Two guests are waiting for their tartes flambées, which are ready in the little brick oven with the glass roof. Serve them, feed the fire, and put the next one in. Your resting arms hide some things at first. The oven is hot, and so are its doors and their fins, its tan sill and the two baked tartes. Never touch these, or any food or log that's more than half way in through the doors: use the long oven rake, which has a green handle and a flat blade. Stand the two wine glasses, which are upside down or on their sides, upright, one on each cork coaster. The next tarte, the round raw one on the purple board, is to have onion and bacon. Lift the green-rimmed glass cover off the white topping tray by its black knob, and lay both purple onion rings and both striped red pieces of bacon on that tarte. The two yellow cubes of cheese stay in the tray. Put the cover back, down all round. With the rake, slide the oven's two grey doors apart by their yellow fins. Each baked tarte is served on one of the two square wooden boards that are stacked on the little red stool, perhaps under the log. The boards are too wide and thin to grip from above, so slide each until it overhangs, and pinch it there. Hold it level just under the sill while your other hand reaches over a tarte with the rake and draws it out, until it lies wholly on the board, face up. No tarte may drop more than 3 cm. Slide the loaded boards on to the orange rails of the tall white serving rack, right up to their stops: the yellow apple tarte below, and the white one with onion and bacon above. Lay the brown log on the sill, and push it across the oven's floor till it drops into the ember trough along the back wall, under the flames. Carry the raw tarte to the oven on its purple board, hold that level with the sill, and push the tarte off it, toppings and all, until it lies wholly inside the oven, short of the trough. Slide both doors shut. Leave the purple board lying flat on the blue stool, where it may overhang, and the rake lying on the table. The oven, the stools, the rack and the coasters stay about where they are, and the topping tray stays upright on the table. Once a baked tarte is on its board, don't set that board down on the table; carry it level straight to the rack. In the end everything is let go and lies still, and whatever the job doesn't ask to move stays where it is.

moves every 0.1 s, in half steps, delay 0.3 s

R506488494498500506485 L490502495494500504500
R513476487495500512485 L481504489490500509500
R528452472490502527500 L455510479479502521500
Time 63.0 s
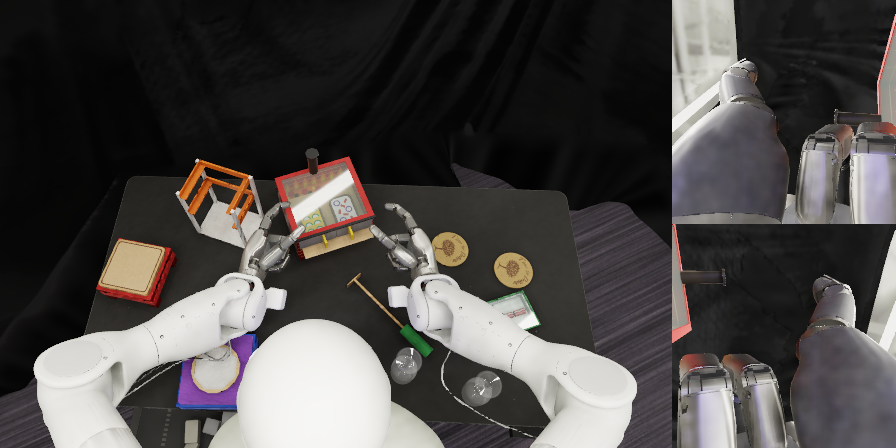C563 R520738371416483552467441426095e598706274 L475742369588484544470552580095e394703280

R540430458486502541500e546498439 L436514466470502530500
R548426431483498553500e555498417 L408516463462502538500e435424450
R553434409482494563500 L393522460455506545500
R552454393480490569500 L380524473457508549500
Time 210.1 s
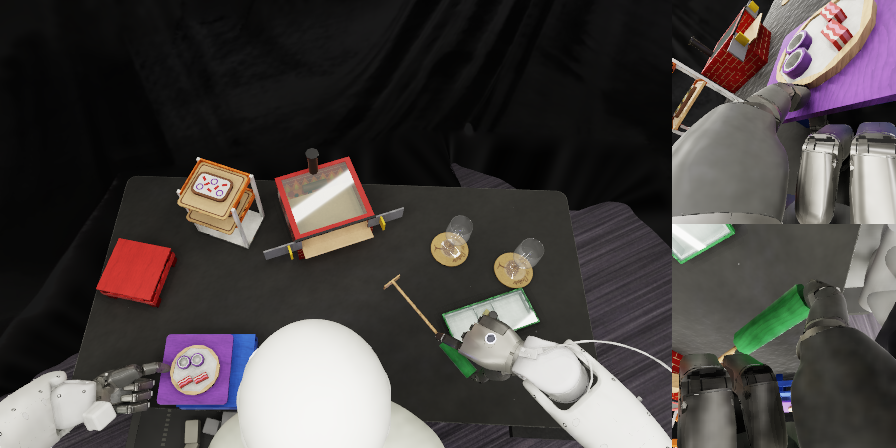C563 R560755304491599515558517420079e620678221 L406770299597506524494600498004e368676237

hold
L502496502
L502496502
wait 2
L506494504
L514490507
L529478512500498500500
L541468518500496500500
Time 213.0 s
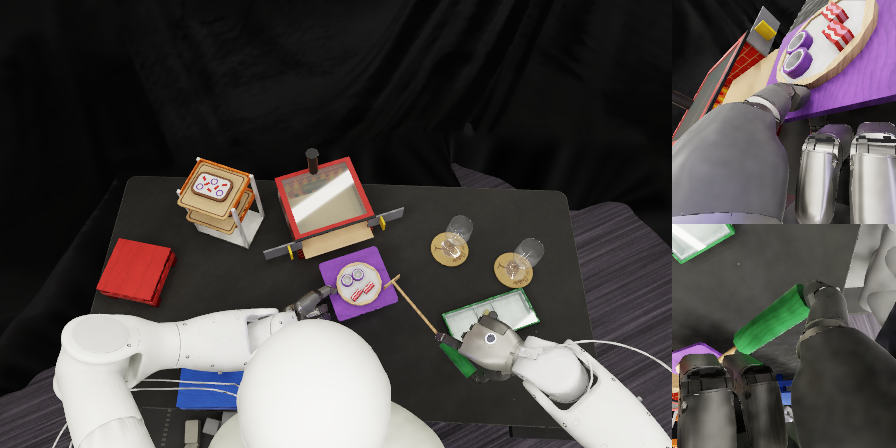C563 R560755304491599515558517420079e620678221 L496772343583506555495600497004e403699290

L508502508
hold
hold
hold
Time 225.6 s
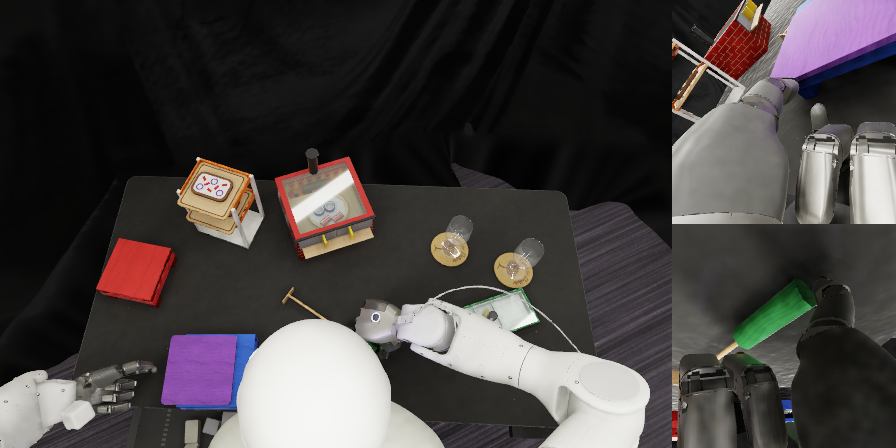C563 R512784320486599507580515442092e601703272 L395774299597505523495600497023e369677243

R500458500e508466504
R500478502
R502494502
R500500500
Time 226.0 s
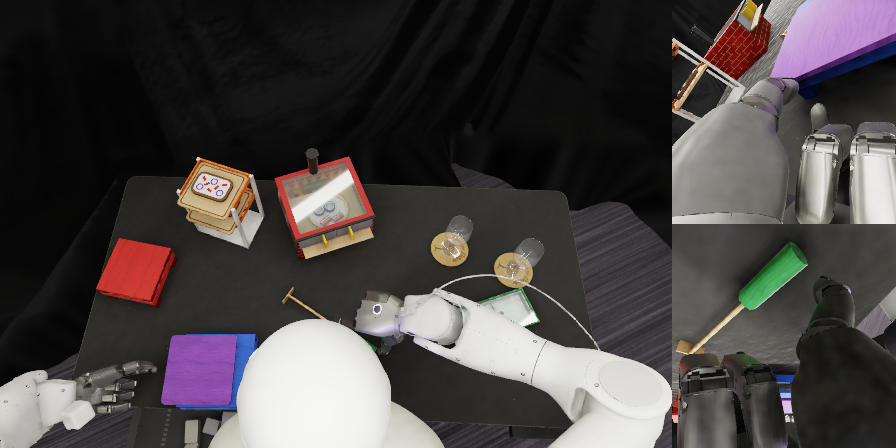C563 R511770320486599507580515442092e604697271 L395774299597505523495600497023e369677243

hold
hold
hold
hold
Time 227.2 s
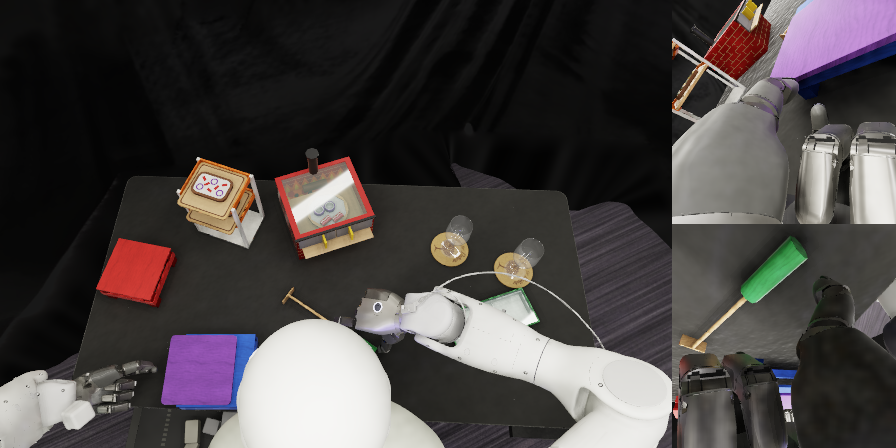C563 R512769320486599507580516442092e604695271 L395774299597505523495600497023e369677243

done
